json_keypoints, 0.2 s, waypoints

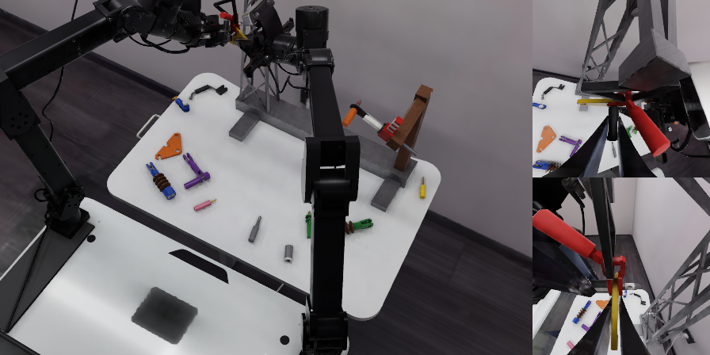R 419 106 354, 6 96 -28, 100 -7 0, 6. L 388 124 382, 69 -39 -61, -6 -87 49, 14. Camera -399 -397 1233, 51 27 -82, 48 -88 0
{"right": {"points": [411.9, -8.9, 387.4, 406.4, 106.9, 353.7, 432.3, 105.2, 353.7]}, "left": {"points": [305.0, 171.4, 454.4, 387.0, 109.8, 389.9, 388.9, 139.1, 373.1]}}

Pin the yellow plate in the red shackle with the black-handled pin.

{"right": {"points": [412.1, -8.9, 387.4, 409.4, 106.7, 353.7, 429.3, 105.4, 353.7]}, "left": {"points": [304.9, 170.9, 454.3, 387.4, 102.6, 394.9, 390.4, 144.5, 370.7]}}
